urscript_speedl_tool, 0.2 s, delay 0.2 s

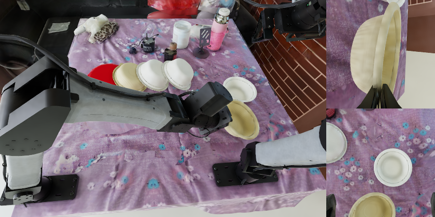R 305 253 406, -6 87 48, 99 0 11, 98. L 220 456 265, 76 58 29, 59 -80 5, 6. Camera 561, 4 83 55, 100 -5 0

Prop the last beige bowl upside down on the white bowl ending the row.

speedl(in_tool([0.000, 0.000, 0.000, 0.00, 0.00, 0.00]), a=5) # right
rq_move(0) # right
speedl(in_tool([0.064, 0.031, -0.009, 0.05, 0.18, 0.71]), a=5) # left
rq_move(255) # left
